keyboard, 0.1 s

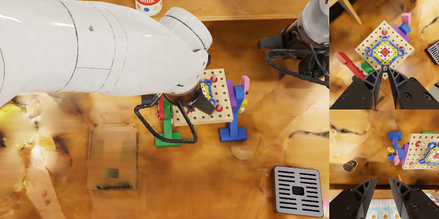R 246 536 379, -4 96 29, -100 -2 -8, 30. L 48 597 291, 16 97 17, 76 -1 -65, 19. Camera 784, 0 91 42, 100 0 0

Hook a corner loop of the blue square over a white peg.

L> a1 f2 x19
